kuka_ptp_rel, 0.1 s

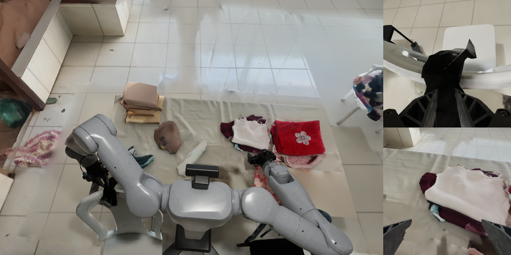R joints 13 28 -46 -131 66 14 -7, 351 -310 173, 78 20 -59, 25 -97 0, 82. L joints 129 56 -40 -97 72 -37 61, 105 463 192, -44 -36 -82, -25 93 -27, 20. Camera -188 28 1292, 51 2 -86, 7 -100 1

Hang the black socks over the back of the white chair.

L: PTP_REL {A1 -0.02, A2 0.02, A3 0.00, A4 -0.06, A5 -0.02, A6 0.01, A7 -0.04}
L: GRIP(0.0)
